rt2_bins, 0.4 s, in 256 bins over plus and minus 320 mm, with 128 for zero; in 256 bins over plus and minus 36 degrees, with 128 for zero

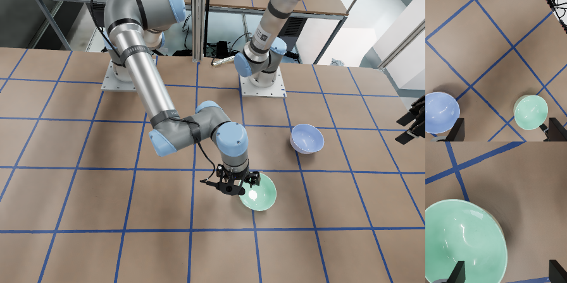R 642 165 107, 7 23 -97, -29 -92 -25, 88. L 607 519 424, 18 -16 -97, 73 -64 24, 87. Camera 861 7 820, -48 8 -87, 2 100 8

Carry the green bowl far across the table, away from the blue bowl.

0 128 131 113 128 128 128 0 128 128 128 128 128 128 1
